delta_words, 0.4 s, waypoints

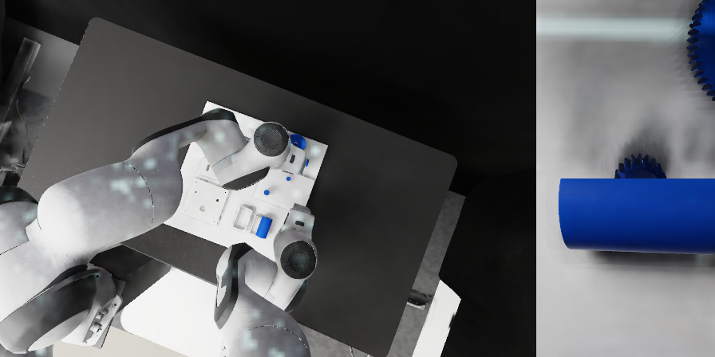R 53 869 -128, -1 100 0, 32 1 95, 78. L 0 874 98, -2 100 -2, 94 1 -35, 38. Camera 910, 0 100 5, 100 0 0

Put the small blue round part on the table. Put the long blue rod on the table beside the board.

R right 7 down 19 away 5 tipaway 0 L right 8 down 8 away 7 tipaway 1 tipright 1 open 1
